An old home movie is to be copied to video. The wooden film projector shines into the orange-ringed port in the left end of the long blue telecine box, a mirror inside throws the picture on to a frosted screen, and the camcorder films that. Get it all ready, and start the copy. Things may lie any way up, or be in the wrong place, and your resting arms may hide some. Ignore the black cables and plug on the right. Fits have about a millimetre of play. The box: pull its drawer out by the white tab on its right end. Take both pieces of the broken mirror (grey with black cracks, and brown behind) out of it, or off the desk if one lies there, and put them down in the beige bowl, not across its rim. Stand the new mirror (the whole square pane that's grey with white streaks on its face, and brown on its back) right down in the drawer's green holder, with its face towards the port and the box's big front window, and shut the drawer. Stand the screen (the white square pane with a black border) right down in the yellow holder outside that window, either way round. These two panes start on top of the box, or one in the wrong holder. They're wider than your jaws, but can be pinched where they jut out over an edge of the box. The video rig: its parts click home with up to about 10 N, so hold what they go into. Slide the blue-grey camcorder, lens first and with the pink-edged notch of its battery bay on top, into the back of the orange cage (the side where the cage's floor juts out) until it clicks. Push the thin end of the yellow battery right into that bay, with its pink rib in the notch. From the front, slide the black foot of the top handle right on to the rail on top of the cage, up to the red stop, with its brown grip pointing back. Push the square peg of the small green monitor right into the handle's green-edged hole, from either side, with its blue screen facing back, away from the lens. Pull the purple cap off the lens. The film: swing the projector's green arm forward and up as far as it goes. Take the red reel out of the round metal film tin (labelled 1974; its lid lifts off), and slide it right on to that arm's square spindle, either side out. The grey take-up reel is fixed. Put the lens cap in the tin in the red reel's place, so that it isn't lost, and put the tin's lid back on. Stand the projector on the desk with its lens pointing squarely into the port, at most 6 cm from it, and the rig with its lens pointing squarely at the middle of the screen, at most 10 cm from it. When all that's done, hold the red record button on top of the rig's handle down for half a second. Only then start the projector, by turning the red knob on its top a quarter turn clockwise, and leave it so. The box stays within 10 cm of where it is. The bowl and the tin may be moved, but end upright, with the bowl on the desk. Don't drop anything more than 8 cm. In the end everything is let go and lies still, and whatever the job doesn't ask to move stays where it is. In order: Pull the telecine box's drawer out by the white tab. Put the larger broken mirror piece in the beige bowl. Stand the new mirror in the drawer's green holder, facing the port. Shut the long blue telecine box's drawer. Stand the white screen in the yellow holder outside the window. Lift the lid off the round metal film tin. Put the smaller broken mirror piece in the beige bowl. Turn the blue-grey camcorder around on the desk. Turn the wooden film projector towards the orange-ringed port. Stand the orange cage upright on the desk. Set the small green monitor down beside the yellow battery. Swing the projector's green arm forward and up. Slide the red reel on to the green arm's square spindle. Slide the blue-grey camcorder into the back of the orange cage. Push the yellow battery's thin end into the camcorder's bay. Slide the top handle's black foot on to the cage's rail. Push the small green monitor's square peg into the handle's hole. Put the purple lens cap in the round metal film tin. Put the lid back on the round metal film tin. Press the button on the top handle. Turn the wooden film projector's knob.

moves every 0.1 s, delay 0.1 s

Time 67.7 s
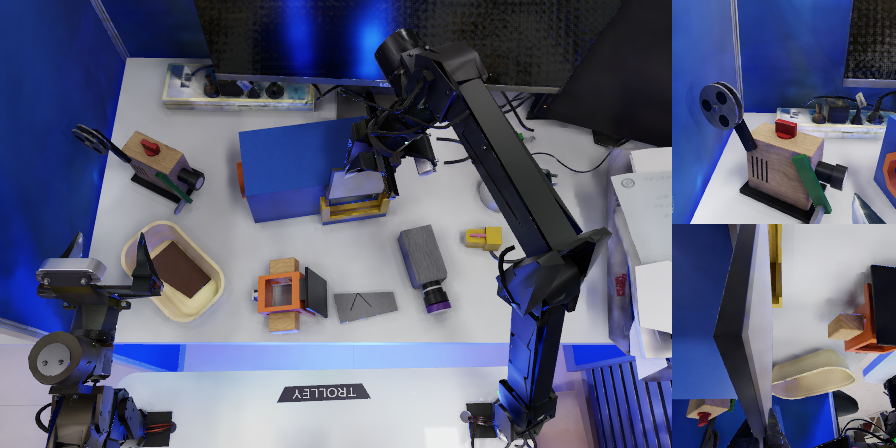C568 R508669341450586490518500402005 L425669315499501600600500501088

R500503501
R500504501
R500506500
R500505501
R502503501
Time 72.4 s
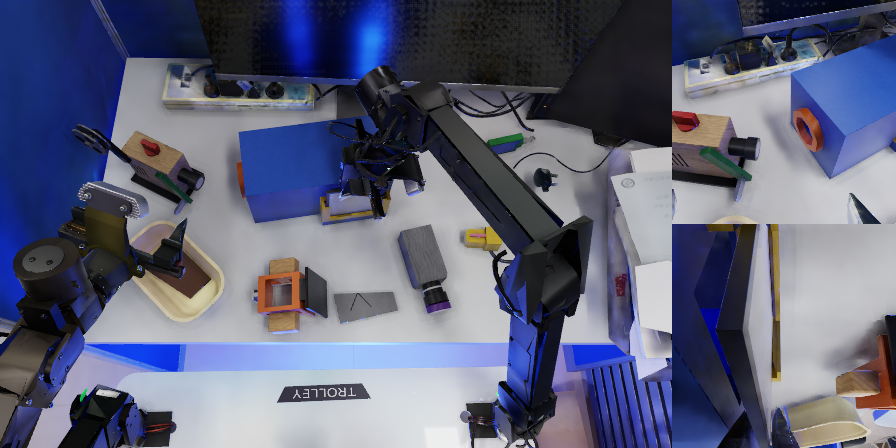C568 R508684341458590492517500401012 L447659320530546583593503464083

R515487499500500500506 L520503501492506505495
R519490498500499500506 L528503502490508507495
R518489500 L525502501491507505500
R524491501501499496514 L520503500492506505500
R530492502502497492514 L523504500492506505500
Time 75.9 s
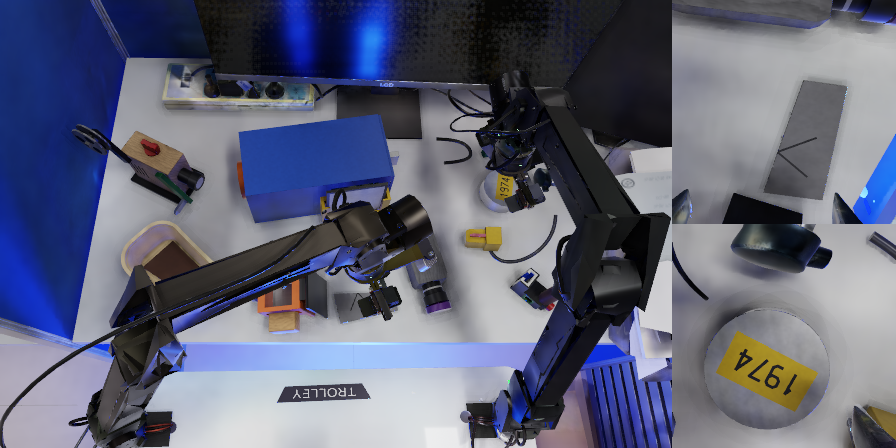C568 R582700354524597508528500404087 L522695305511599506534502406069

L499509490498504505500
L499511488497505506500
L498509490497504506500
L497506492498503505500
L497505492498503504500
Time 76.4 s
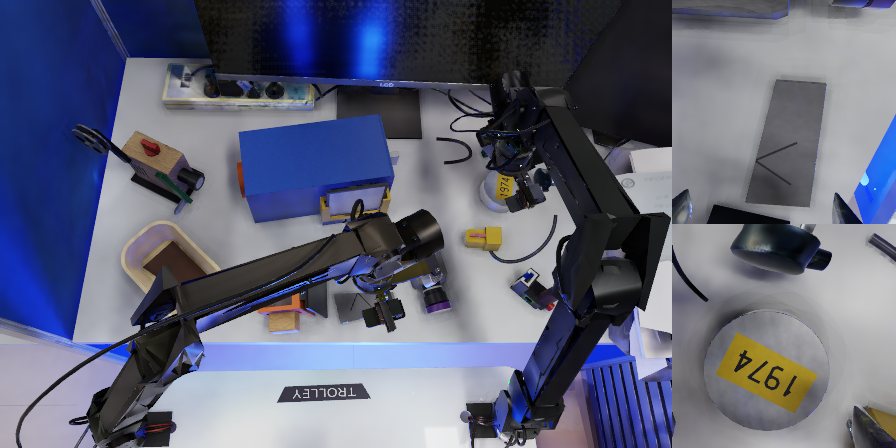C568 R582700354524597508528500404087 L524700301506600503528501404069

L497505492498503504500
L498505493499503504500
L497505493499503504500
L497503495499502503500
L496500497
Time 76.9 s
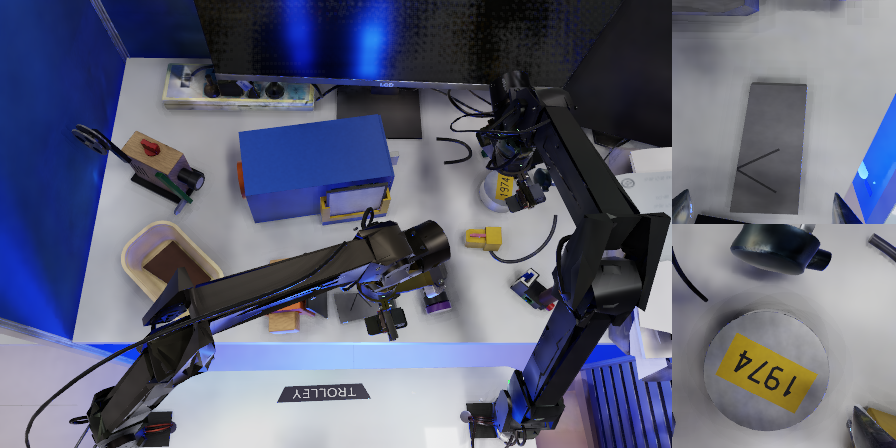C568 R582700354524597508528500404087 L525703298503600501525500403069

L496499498
L495499498
L495499498
L495499498
L496499499
L498499499
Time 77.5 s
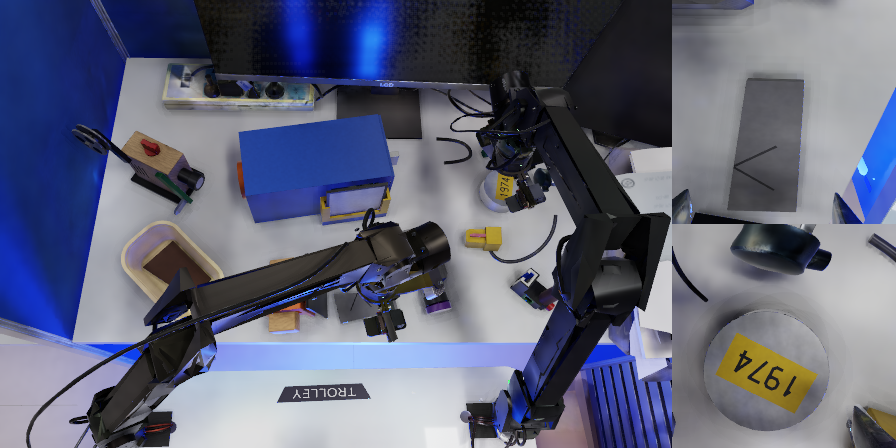C568 R582700354524597508528500404087 L524703298501600500524500403069

hold
hold
hold
R504513501 L500514501
R508527502 L500529501
R506524503 L501525502
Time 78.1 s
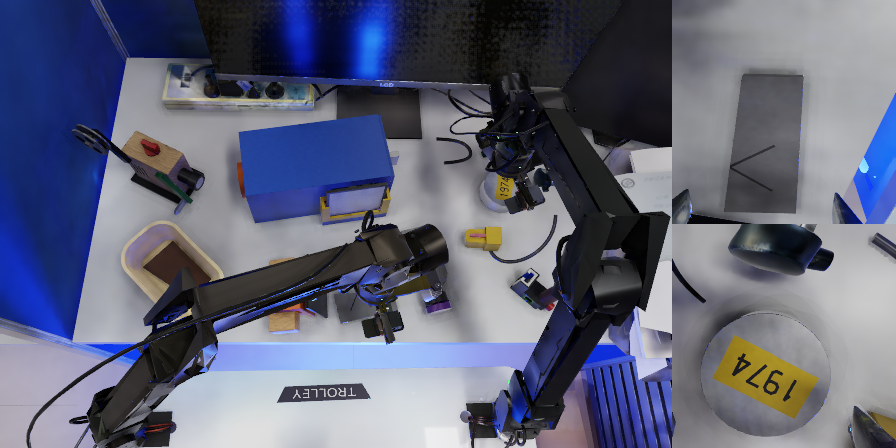C568 R583702354524597508529500404087 L523706297500600500524500403069

R504519503 L503519503
R503516504 L503517503
R502514502 L502515502
R501510501 L502511501
R500505501500500501460 L502505502500501499460
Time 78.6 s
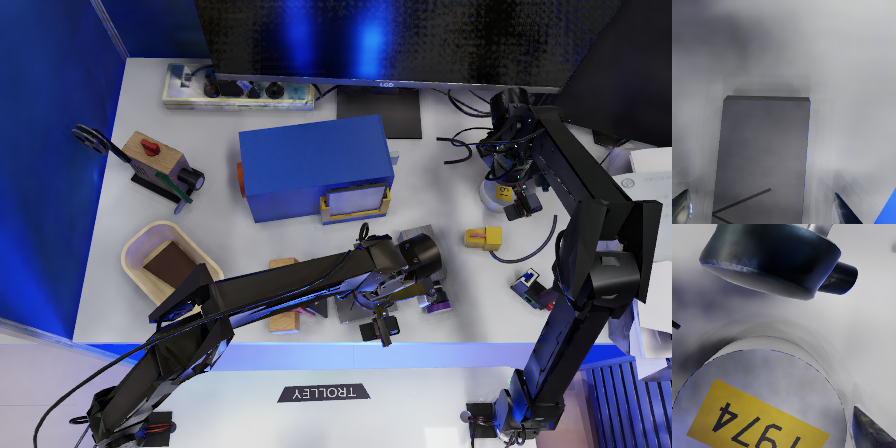C568 R585710355525597508528501404087 L523714297500600500524500403069

R499503501500499501460 L501504501500500500460
R499503500499499501460 L500503501500500500460
R498503500499500501460 L500503501500500500460
R498503500499500501460 L500504501500500500460
R499503500 L500503501500500500460
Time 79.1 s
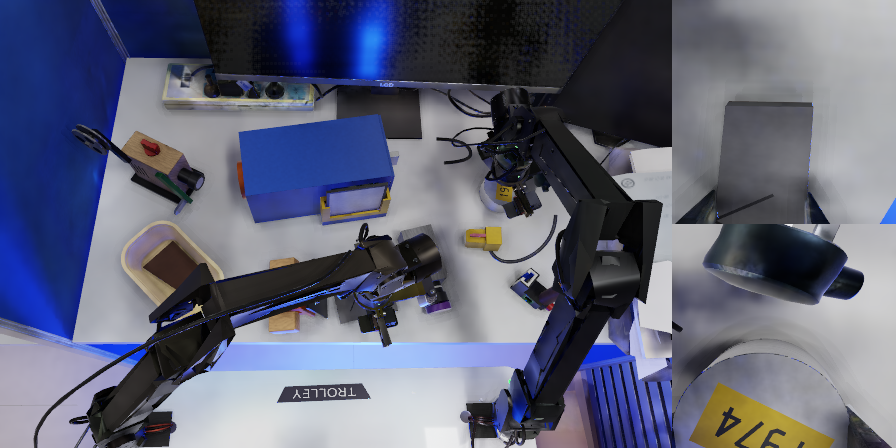C568 R586710355525597508529501404078 L523714298501600500523500403043

R499503500 L500503501
R498503500 L500503500
R498502500 L500503500
R499502500 L500503501
R499503499 L500503501
R498502499 L500503500
R498491499 L501482500500502500490
R499479499 L501462499500504500490
R497478499 L499453499500507500490
R496482500501499499490 L495454497500510501490
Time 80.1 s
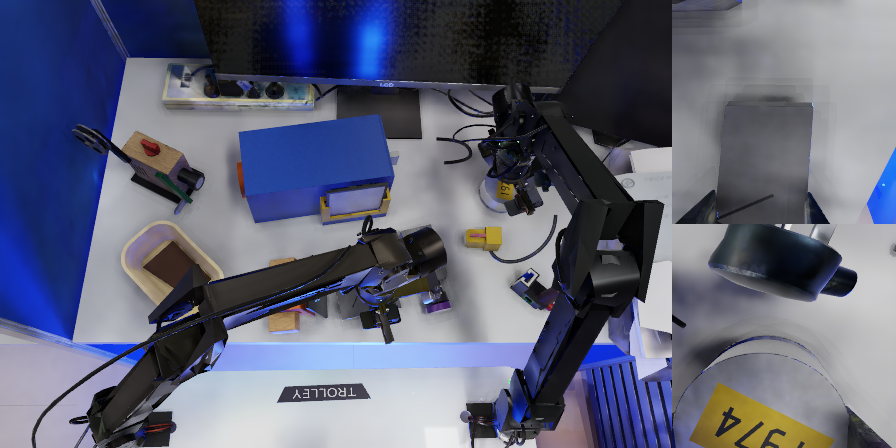C568 R585708355524597507529500404078 L524707298501600501520500402043

R494486500 L493458496499511501490
R496488501 L494473496499508501490
R488491504502497499490 L489473497500509501490
R478494505502494499490 L484468498500512501490
R472495506502492499490 L481461500500513500490
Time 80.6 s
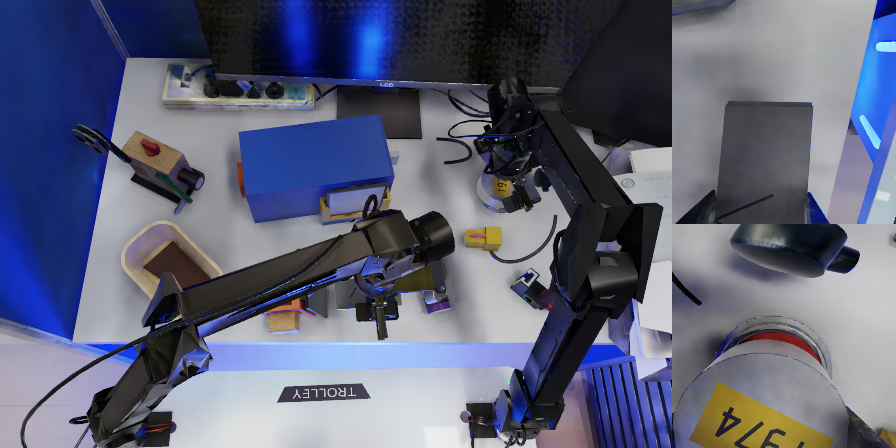C568 R581705355523597507532499405078 L522692297500600500505500400043

R472496508502492499490 L475466501500514500490
R472498509502492499490 L468473502500515501490
R473498507501493499490 L468477502500515501490
R476498507501493499490 L467483502500515500490
R478498506501494499490 L464489503500515500490
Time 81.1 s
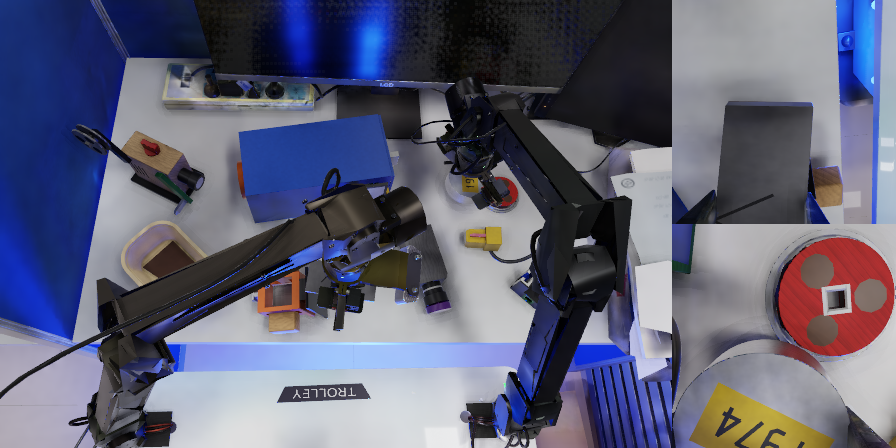C568 R566706357521597511545500411078 L509679298500600500483500401043

R478499505501494499490 L463490504500515500490
R487497503501496499490 L478493503500509499490
R495500502 L478497503500509499490
R499504503 L471501503500511499490
R498507503 L464500506500512499490
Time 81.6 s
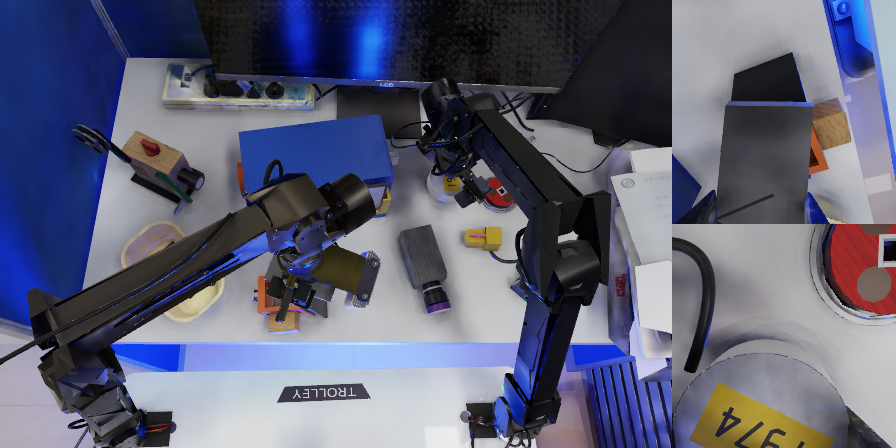C568 R559708358520597512551500414078 L494677299499600500466499406043

R499504502 L479498504501508499490
R499501501 L480502503500509499490
R501501501 L473506504500510499490
R501502501 L464507506500511499490
L479503504501508499490
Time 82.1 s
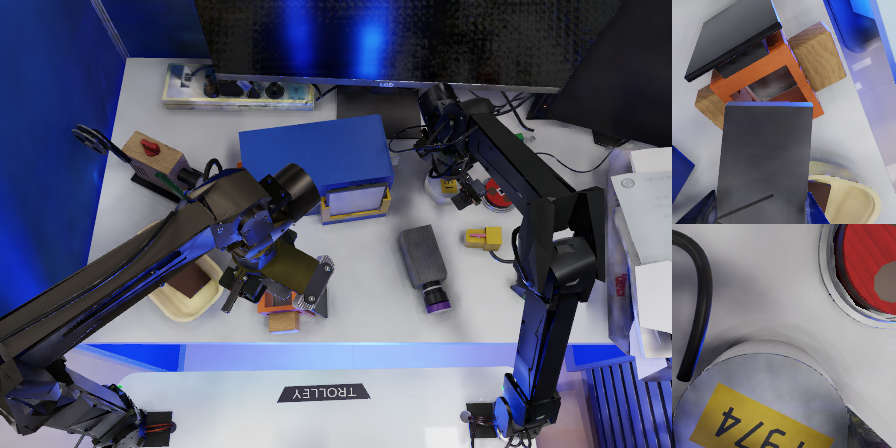C568 R559711359521597513551500414078 L479679301499600500453499412043

R500501500 L481506504500508499490
R500502500 L475510505500509499490
R500503500 L466512506500510499490
R500503500 L480506504501508499490
R500503500 L482508504500508499490
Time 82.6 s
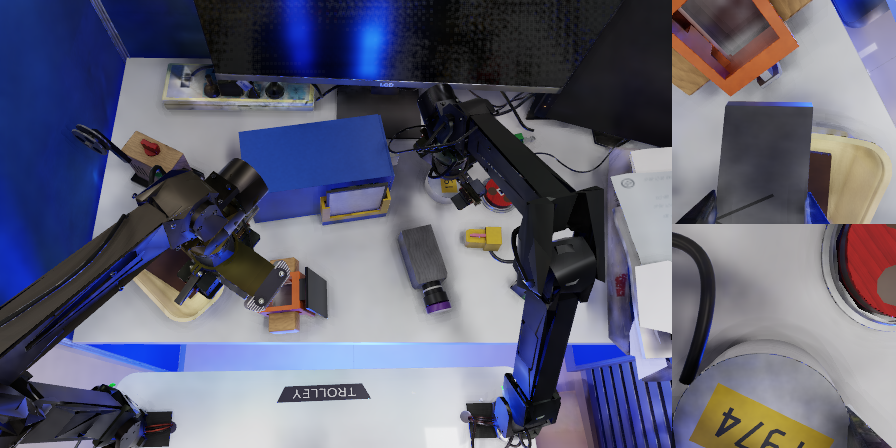C568 R559711359521597513551501414078 L465684303498600500443499418043

R500503500 L476513505500509499490
R500503500 L468516506500510499490
R500503500 L482509504501508499490
R500503500 L484510505501506499490
R500503500 L478515506500505499490
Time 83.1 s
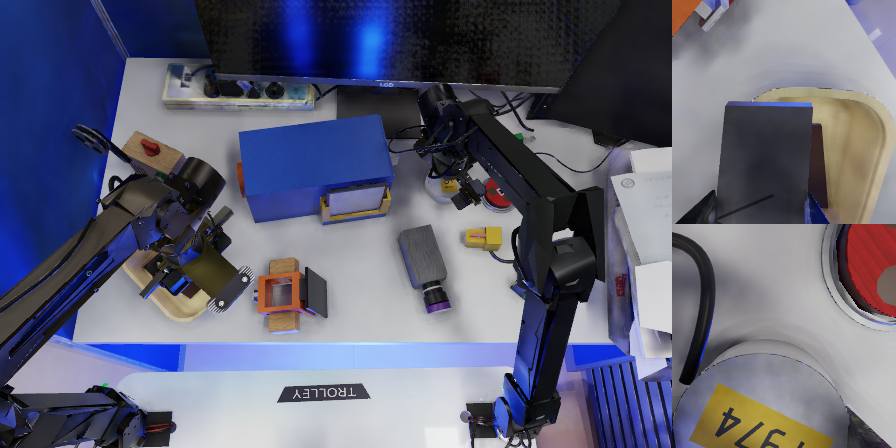C568 R559711359521597513551501414078 L453690305498600501434499425043

R500503500 L471519507500505499490
R500503500 L483512505500504499490
R500503500 L487515505501503498490
R500503500 L486521504
R500503500 L484521505
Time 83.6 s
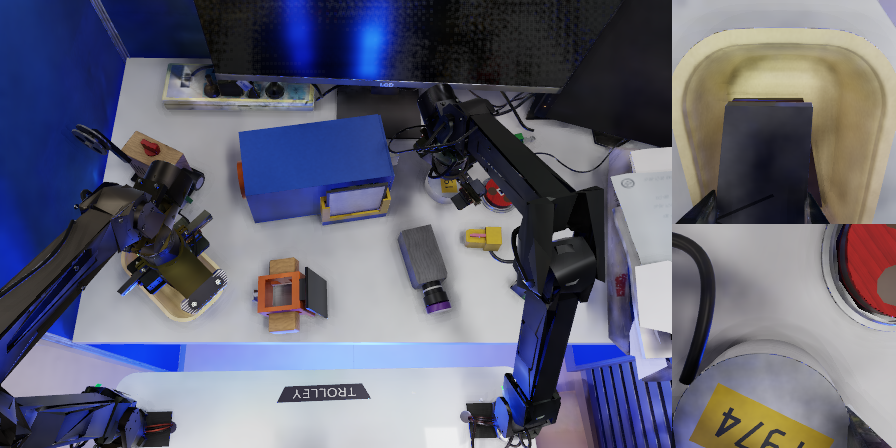C568 R559711359521597513551501414078 L442699306498600501431499428043

R500503500 L492513505
R500503500 L498512502
R500503500 L502514500
R500503500 L502514500
R500503500 L502511500
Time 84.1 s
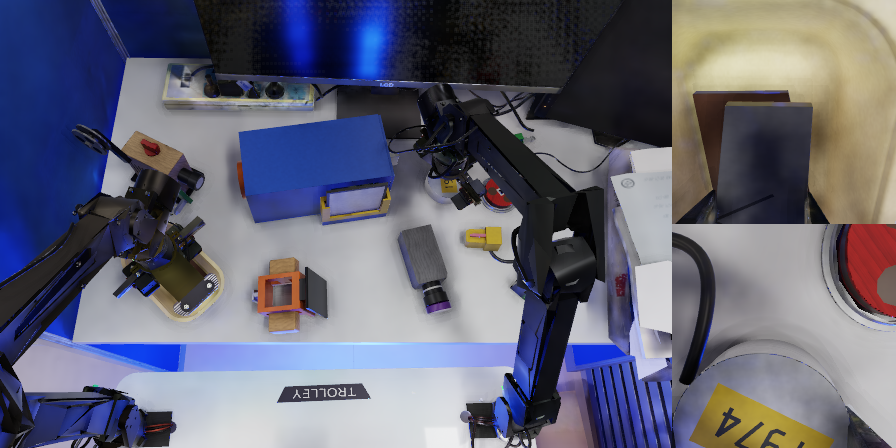C568 R559711359521597513551501414078 L438707307498600501430500429043

R500503500 L502508500
R500503500 L502505500
R500503500 L502505500
R500503500 L502506499
R500503500 L502508499
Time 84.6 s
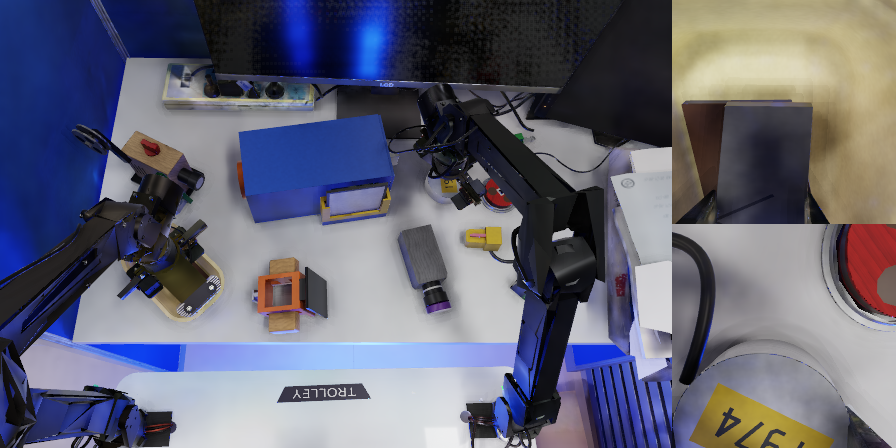C568 R559711359521597513551501414078 L438710308499600502430500429043

R500503500 L502507499
R500503500 L502504499
R500503500 L502501499
R500503500 L502501499
R500503500 L502501499
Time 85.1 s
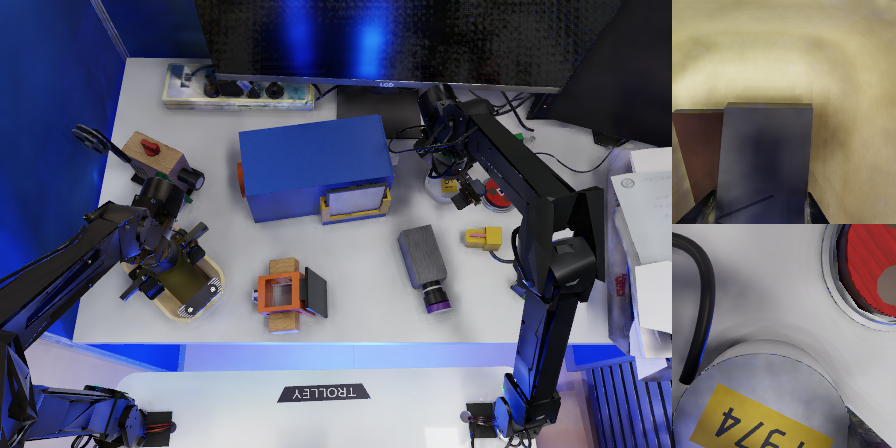C568 R559711359521597513551501414078 L439712308499600502430500429043

R500503500 L502501499
R500503500 L502501499
R500503500
R500503500
R500503500
R500503500
R500503500
R500503500500499499514 L501500499499500500514
R500503500500499499510 L501500499499500500507
R500503500500500500509 L501500499499500500505
R500498500 L498499501
R500497500 L497499501
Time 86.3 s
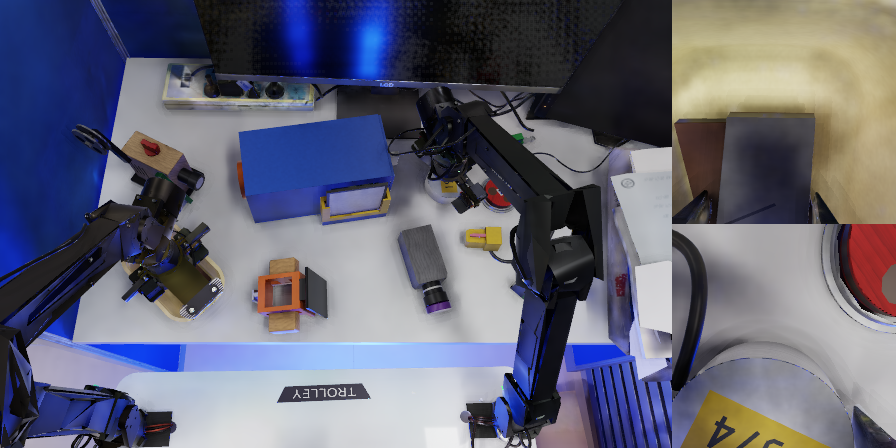C568 R559713359521597513551500414087 L439713307501600500430501429050

R500497500 L497499501
R500497500 L498499501
R496481498 L499481501
R492464495500499500500 L499463500
R491465491498493501500 L502458505495499502494
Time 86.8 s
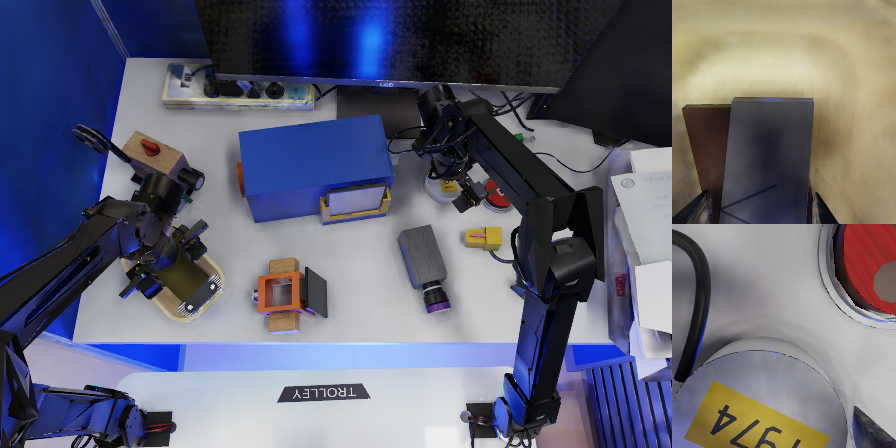C568 R558709358521597513552500414087 L439708308499600501430500429050

R494477488496487501500 L505465509488498504494
R498491490495490501500 L503482505490498503500
R497492489495488501500 L507490508489499504493
R496489485494485502500 L514492518486499505493
R496490487495487502500 L513494518489498504500
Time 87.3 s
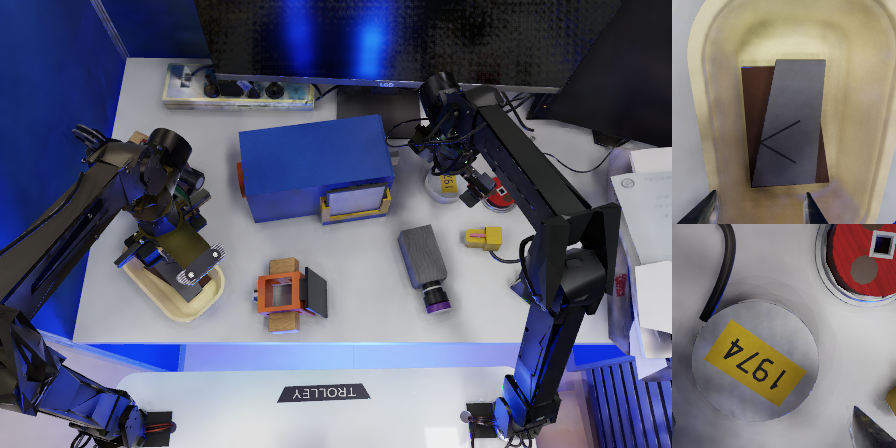C568 R556700354518598511564497424087 L442696315495599487431488429041

R495491483495486502500 L506504511487498505493
R494491477494483502500 L504512511485498506493
R494489472493480503500 L502512507489499505500
R494490471492479503500 L499503499495499502500
R494494469492479503496 L498497497
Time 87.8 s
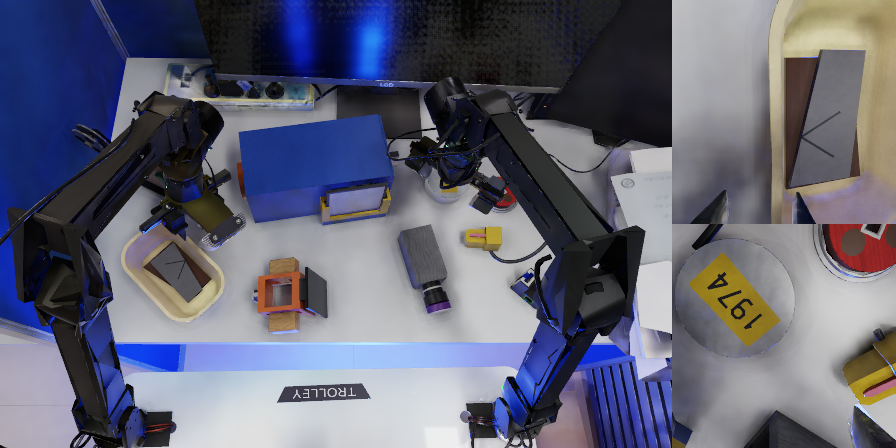C568 R554694344512599507582494443087 L446699322490595470434471431032

R493495468492479503500 L499498498
R493497468492479503500 L500498498
R493498469493480503500 L500498498
R492501470492480503500 L500498499
R492503471492480503500
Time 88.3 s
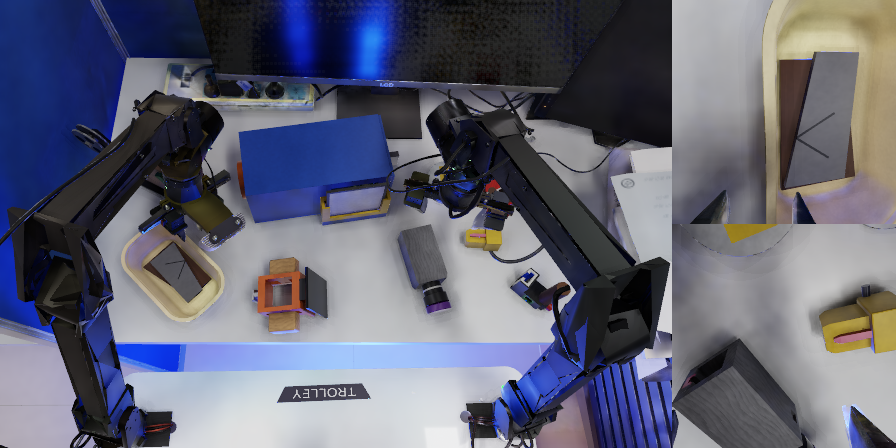C568 R552692329507600499596493472084 L446698322489594469434470431032

R491506472492479503500
R491506474493480503500
R494505484495487503500
R494506488495488503495
R494508488495488502495
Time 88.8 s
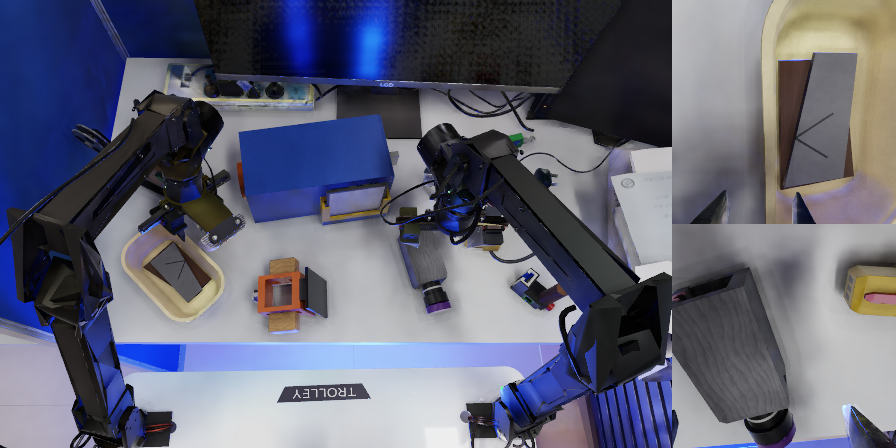C568 R549694318505599490600495499083 L446698322489594469434470431032

R492508488495487502500
R494505493497492502500
R496506495497494502500
R496507496497494501500
R495508495496493501500
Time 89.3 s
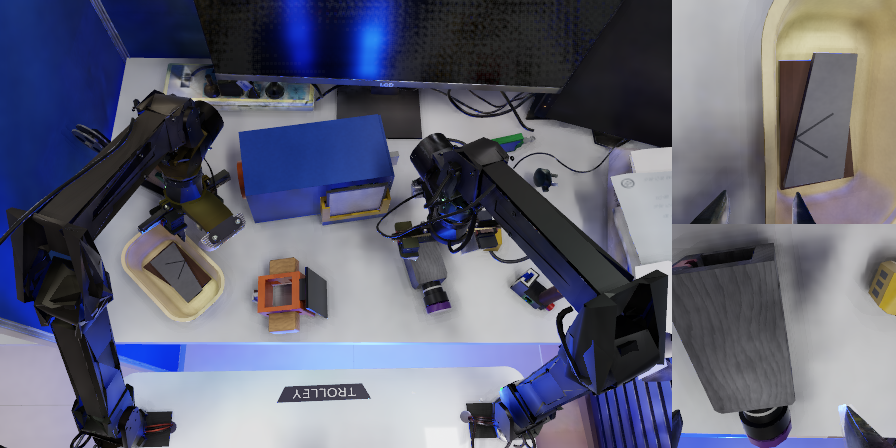C568 R548696314505599487599497514080 L446698322490594469434470431032

R494509495496492502500
R495509495496493502500
R495508495497493502500
R496505496497496501500
R497503497
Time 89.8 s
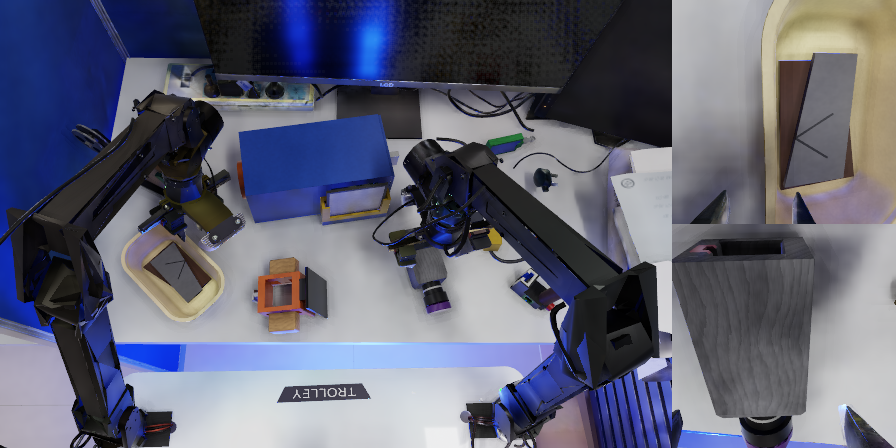C568 R546699313505599484597499524080 L446698322490594469434470431032

R498502498
R499501499
R499501498
R499501498
hold
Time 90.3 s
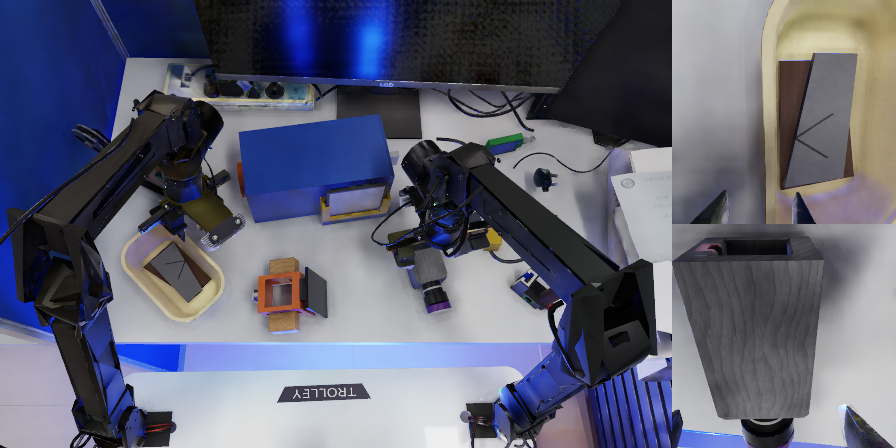C568 R546699313505598483597499525080 L446698322490594469434470431032

hold
hold
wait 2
R500515498 L496511496497499501500
R500530496 L493522493493498502500
R500525497 L495520495495498502500
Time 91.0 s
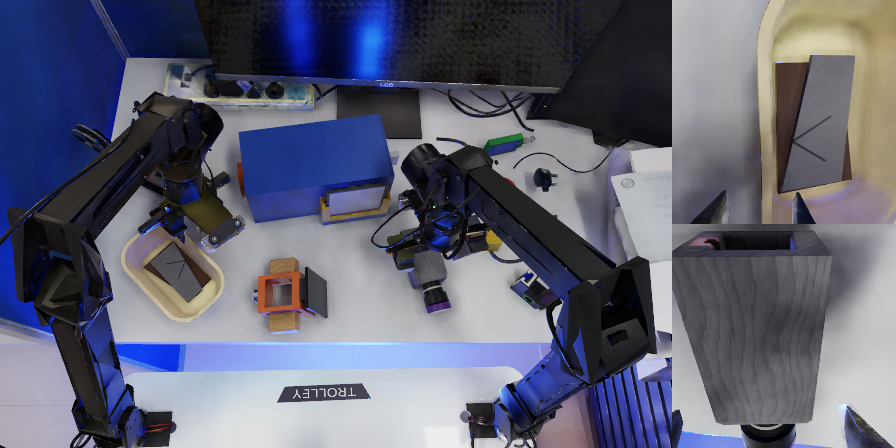C568 R546703311505598482597500525080 L445700321489594467435468431032

R499517500 L497517496498499501500
R499515500 L498515497
R499513499 L498512498
R499508500 L499507500
R499503500500500500460 L499504500500500500468
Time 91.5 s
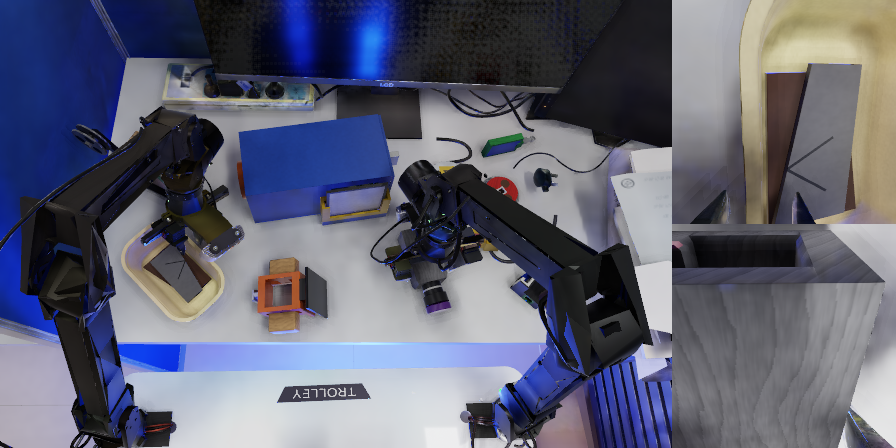C568 R546711310505598482597500525080 L444707318488592463436464432032

R500502499500500500460 L500502501500500500468
R500501499500500500460 L500502501500500500483
R500501500500500499460 L499502500500500501495
R500501500500500499460 L499502500500500501495
R500501500500500500460 L499502500500500500495
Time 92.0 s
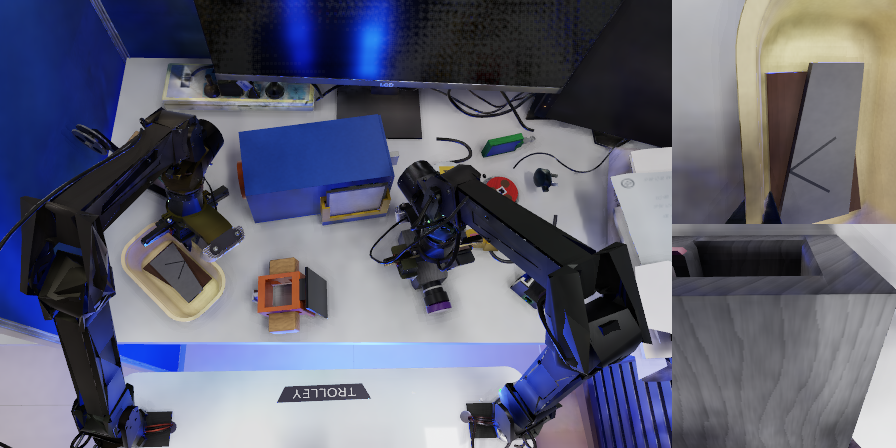C568 R546711310505598482597500525056 L444707318489592463436465432006

R504491498 L499498500
R507481497 L498494500500501500495
R506479499505498502490 L491494496500507501495
R503484503508497505490 L483495492500514501495
R500488507512494508490 L477497489499519501495
R497489511515493511490 L475498490500522501495
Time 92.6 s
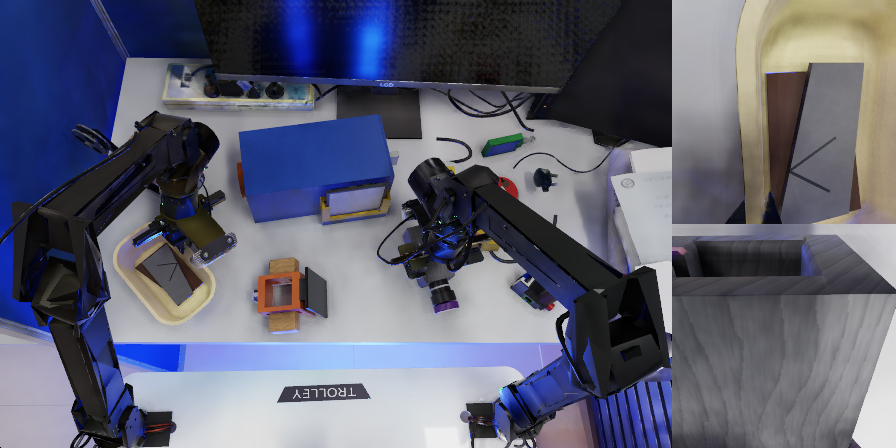C568 R548705310501599488596502528056 L440706316484592464430464438006

R495487513517492513490 L475498490500523500495
R494488514518491513490 L475498491500524500495
R494488515518491513490 L480500494500519501495
R493488517518491513490 L485501496501514501495
R492487518518491513490 L492503499501508500495
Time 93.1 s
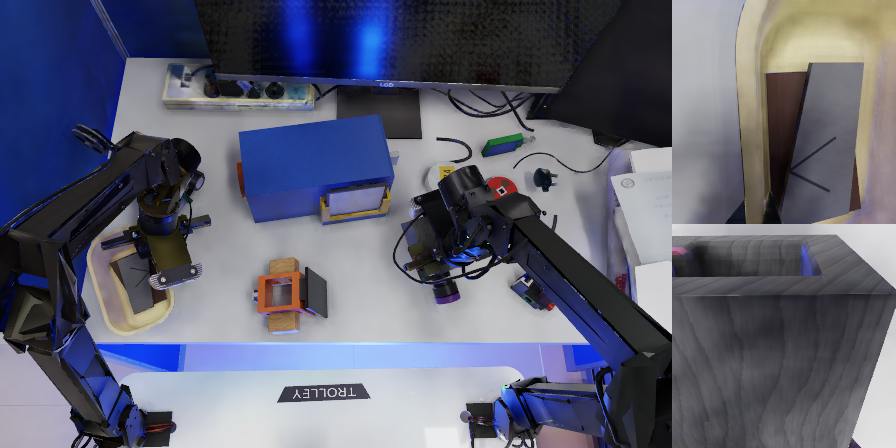C568 R547702314483598510591512540056 L429706311474592470415464462006

R492486518519491513490 L495504501500504501495
R492486518519491514490 L497503501
R491486519519491514490 L498501500
R490485519520490514490 L498501500
R490484520521490514490 L498501500
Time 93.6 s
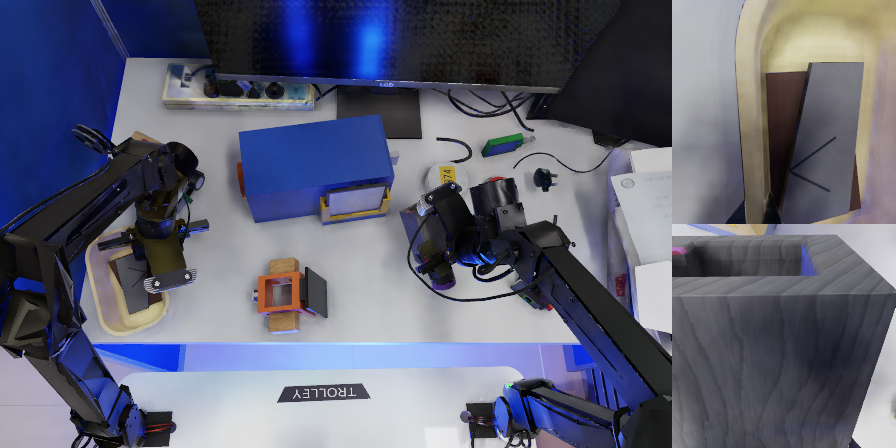C568 R546699319463588529582517554056 L428707311474592472413465466006

R491484519520491514490 L497501500
R491484519519491513490 L497501500
R491484517518491512490 L498501500
R492484516518491511490
R492485514517492511490
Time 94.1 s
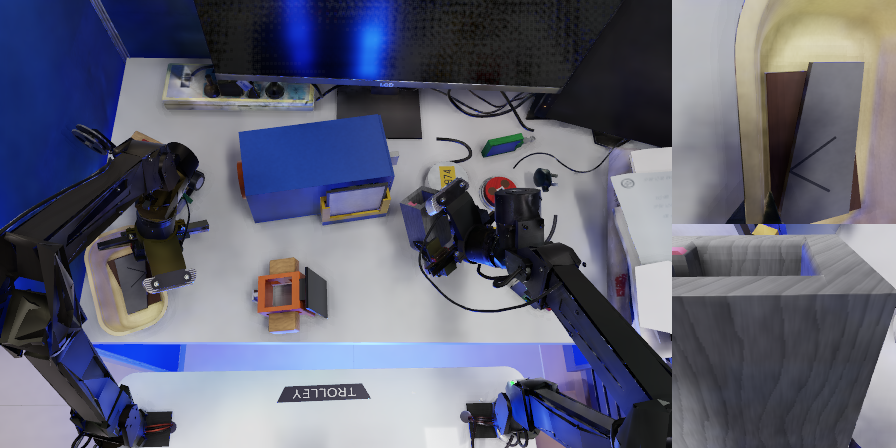C568 R544697324444572542573518566056 L428707311473592472413464466006

R493485514516493510490
R493485513515493510490
R493486512515493509490
R493486510514493509490
R494486510514493509490
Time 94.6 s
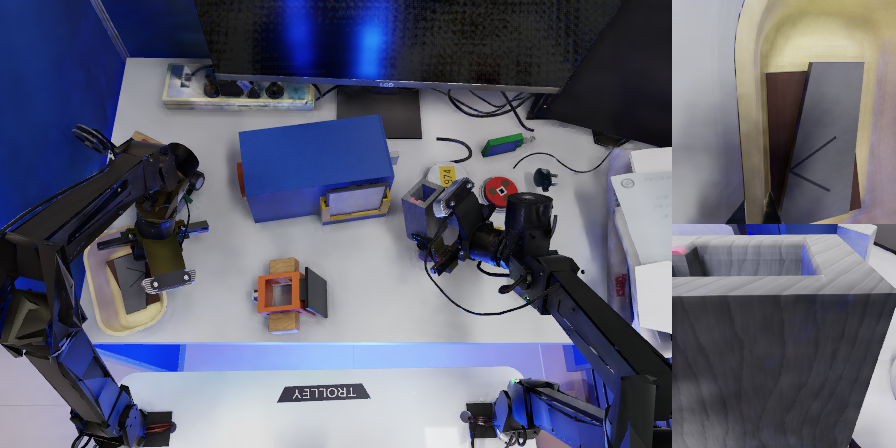C568 R542696328433557547565515574056 L427707311472592472413463467006

R495486510514493508490
R495486509514493508490
R495486508514493508490
R495486508514493508490
R495487507513494507490
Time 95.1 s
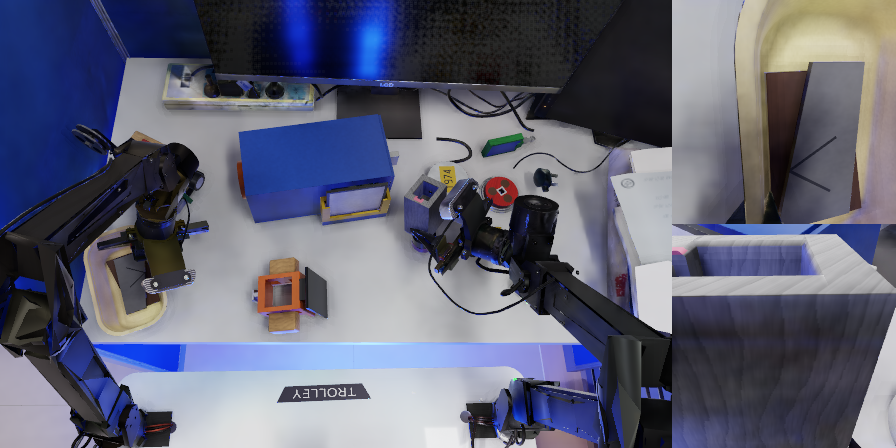C568 R542696331425543549559512580056 L427707311472592472413463467006

R495487506513494507490
R496487506513494507490
R496487506513494507490
R497487505513494507490
R497488504512494507490
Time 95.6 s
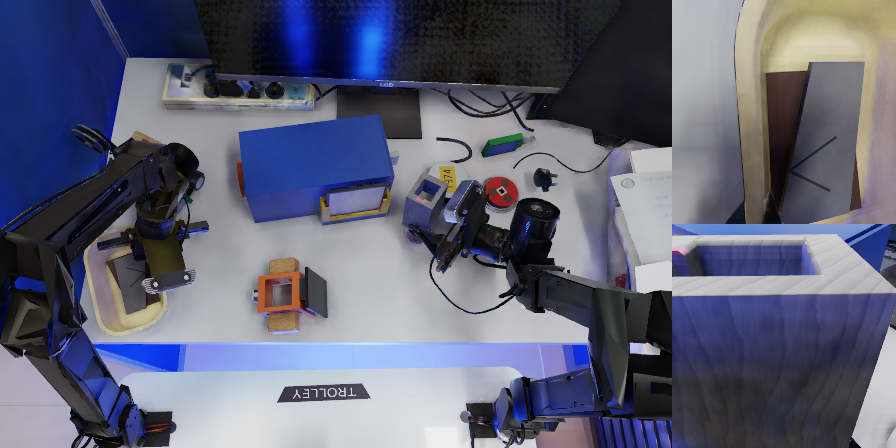C568 R541695333418530549554507584056 L427707311472592472413463467006

R497493503511495506490
R497496502509495504490
R498496501508496503490
R499496501507497502490
R499497501505498501490
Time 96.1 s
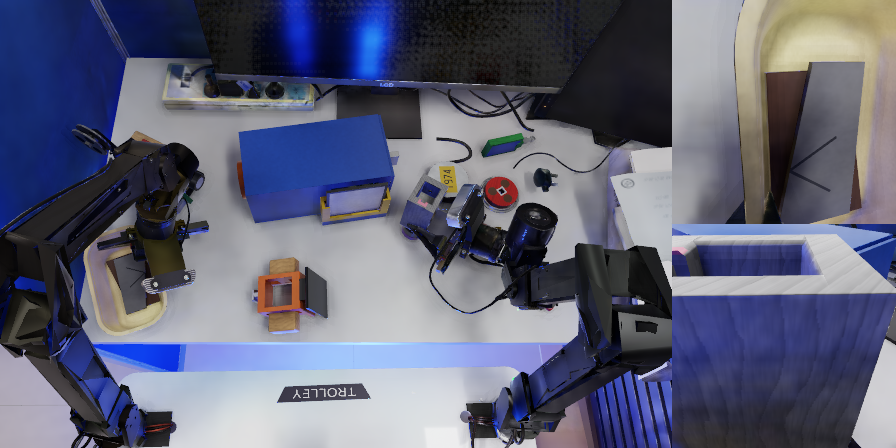C568 R540697334415521548550504587056 L427707311472592472413463467006

R499497500504498501490
R499498500504498501490
R499500500504499501490
hold
hold
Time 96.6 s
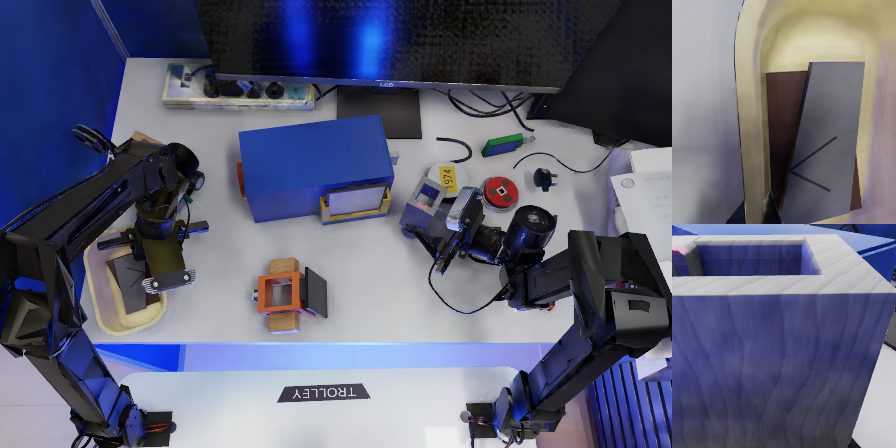C568 R540698335414518547548500588056 L427707311472592472413463467006

hold
hold
R500500500500500500519 L500500500500500499519
R500500500500500500519 L500500500500500499519
R500500500500500500515 L500499500500501500513
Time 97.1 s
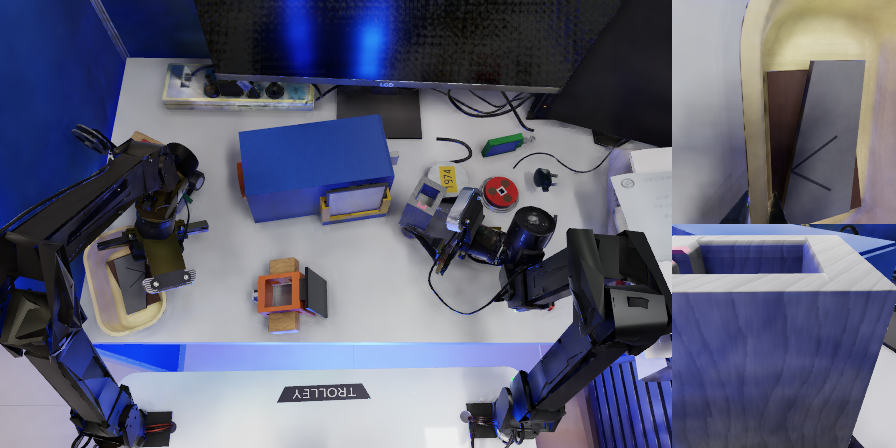C568 R540698335414518548548500588065 L427708311472592472413464466016

L500497497
L500498497
L500498497
L500498499
hold
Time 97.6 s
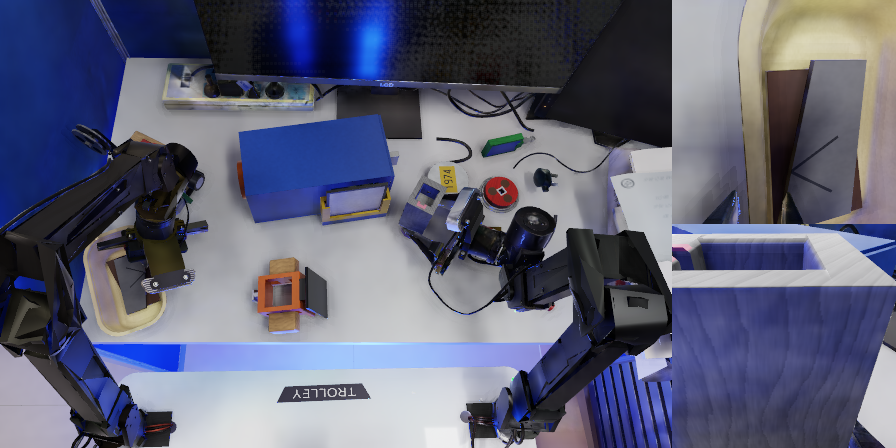C568 R540698334414518548548500588074 L427708311473592472413464467023

hold
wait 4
R511498494 L504486504501499500500
R522495487 L508472509
R525495484 L509469509501498500500
R512498489 L506472512504493500510
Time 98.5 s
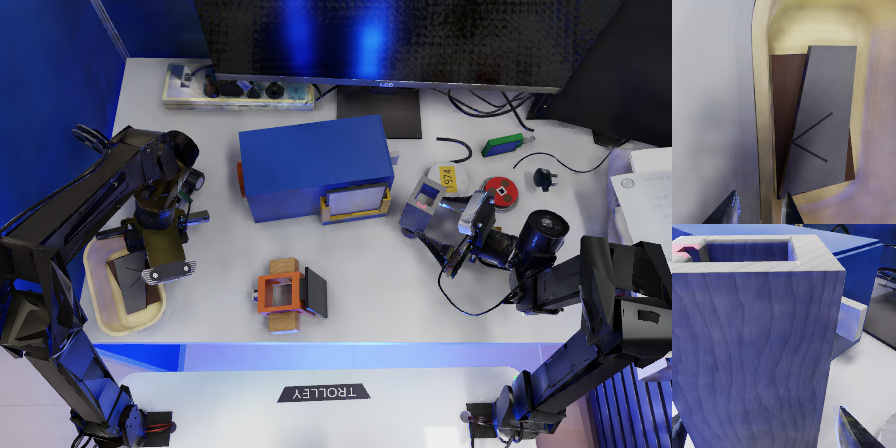C568 R545697333415518549550500587074 L429701314472593474413465467023

R502500494 L505473517507488501510
R499499497 L505479516507489501505
R499499498 L504482519507488501509
R500499498 L503483526508487500508
R500499498 L503486525508488500505
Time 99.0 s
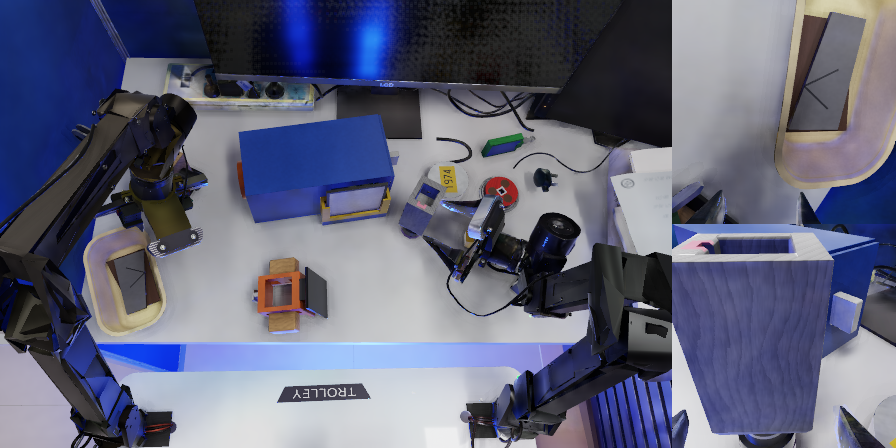C568 R547697331414518548549501587074 L432688324475595482419469451038

L501489527508488500509
L500489531508487499508
L499491528508488499500
L498495529508488499509
L498496533509487499509
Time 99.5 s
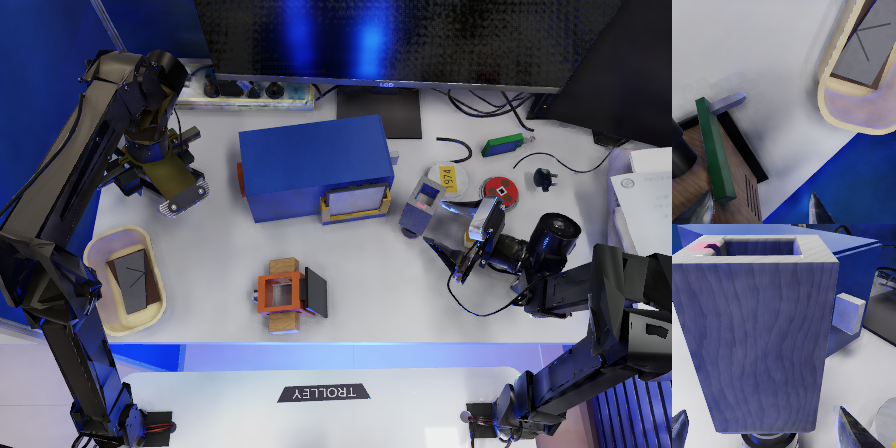C568 R547697330414518548548501588074 L432682338478597492429478433049

L498499528508488499505
L496501523508489499509
L496503522508489499508
L495504523508489499500
L497504519507492499500
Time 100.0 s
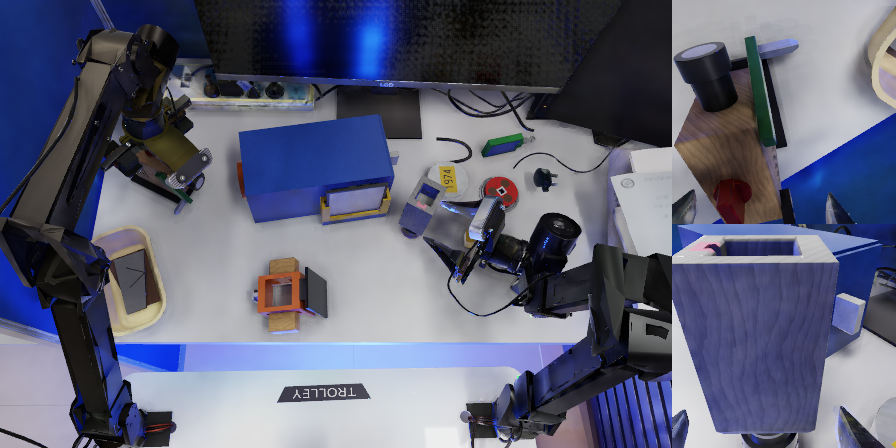C568 R547697330414518548548501588074 L431682349479598500441487421063

L496505515507493499508
L496505513506493499508
L495504512506493499505
L496504511506493499500
L496504510506494498500
